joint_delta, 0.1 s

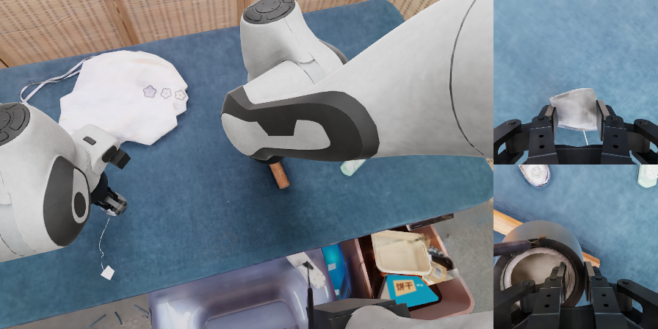R joints 12 3 6 -140 -7 134 29, 427 -130 127, -13 -13 -98, -77 -61 18, 16. L joints 10 -10 -12 -162 -5 153 -1, 367 244 106, 0 0 -100, -67 -75 0, 34. Camera 140 5 747, 37 -8 -92, -19 -98 1

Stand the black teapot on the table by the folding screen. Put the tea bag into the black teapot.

R530548528560515476540484 L500493504498499492504466
